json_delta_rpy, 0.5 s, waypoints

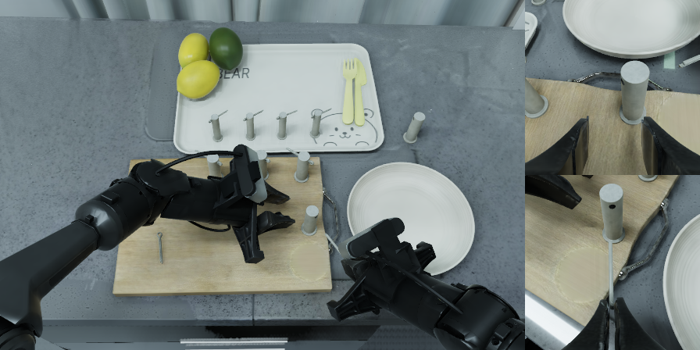R 237 -102 73, 54 41 -74, 57 -82 -3, 3. L 321 -7 68, 20 -78 -59, -98 -21 -5, 31. Camera 5 11 705, 51 2 -86, 3 -100 -1

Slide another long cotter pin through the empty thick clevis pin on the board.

{"right": {"position": {"x": 9.2, "y": 4.7, "z": 1.4}, "rotation": {"roll": -0.7, "pitch": -3.6, "yaw": 1.8}, "grip": 0.00}, "left": {"position": {"x": -11.4, "y": -5.1, "z": 6.2}, "rotation": {"roll": -2.3, "pitch": 1.7, "yaw": -2.4}, "grip": 0.32}}
